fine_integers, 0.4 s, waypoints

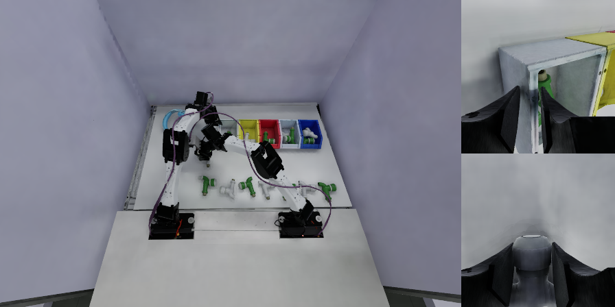R 352 198 29, 1 76 -66, 100 2 4, 39. L 550 93 79, 45 -49 -75, -3 -84 54, 22. Camera -197 32 965, 52 -1 -86, -1 -100 0
35150,19846,2913,-16932,-17507,-8125,3888,55015,9301,7942,25036,1416,6015,2165

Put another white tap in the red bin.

37831,14279,9292,-16932,-17388,-8315,1012,55090,9532,7732,25079,1385,6038,241
